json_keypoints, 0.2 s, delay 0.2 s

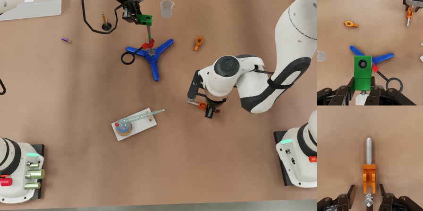R 174 -217 16, 0 1 -100, 92 -39 0, 47. L 442 48 273, -5 -25 -97, -98 20 0, 31. Camera -185 -6 1067, 34 0 -94, -5 -100 -2
{"right": {"points": [173.8, -217.7, 135.6, 143.0, -204.0, 15.7, 204.4, -229.8, 15.5]}, "left": {"points": [448.3, 77.0, 389.3, 417.2, 52.6, 273.2, 466.8, 42.6, 273.0]}}

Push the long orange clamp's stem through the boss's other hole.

{"right": {"points": [179.0, -213.8, 134.3, 151.2, -201.5, 14.1, 208.7, -225.9, 14.6]}, "left": {"points": [451.1, 73.2, 381.1, 435.8, 45.0, 265.0, 455.4, 41.1, 265.1]}}
